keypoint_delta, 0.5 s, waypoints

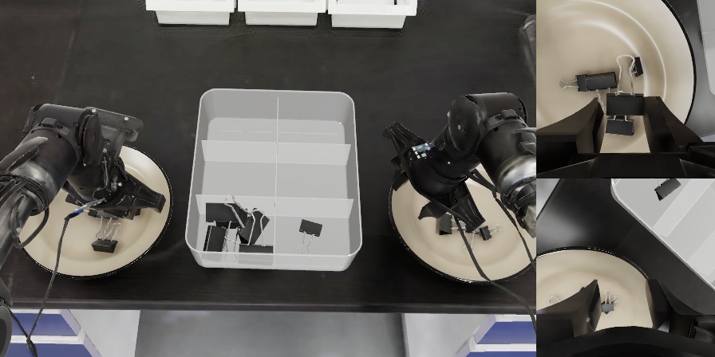R 204 742 441, -12 97 19, -60 -22 77, 40. L -208 767 437, 4 99 15, 96 1 -30, 30. Camera 853, 1 84 53, 100 -1 0

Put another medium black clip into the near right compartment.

R621507491461497484526506501 L522461514500497517508498514
